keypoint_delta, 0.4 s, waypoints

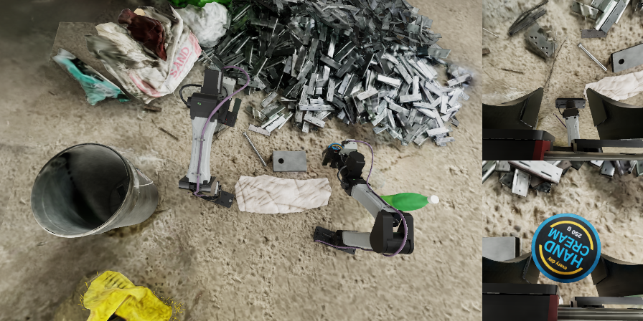R 486 991 297, 4 58 82, 100 0 -4, 83. L -61 738 373, 17 88 44, 94 -1 -34, 87. Camera 1058, 2 97 26, 100 -2 0

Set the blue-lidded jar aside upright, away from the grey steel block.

R460466477506488492423488518
